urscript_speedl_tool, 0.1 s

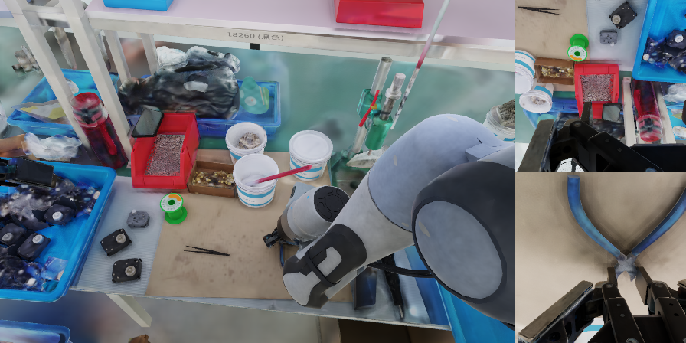R 58 785 421, -22 92 32, -84 -1 -55, 26. L -362 400 307, 3 88 48, -100 2 3, 88. Camera 811, 0 77 63, 100 0 0

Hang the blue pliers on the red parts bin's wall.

speedl(in_tool([0.004, 0.029, 0.012, -0.09, -0.02, -0.24]), a=5) # right
rq_move(254) # right
speedl(in_tool([0.000, 0.000, 0.000, 0.00, 0.00, 0.00]), a=5) # left
rq_move(1) # left
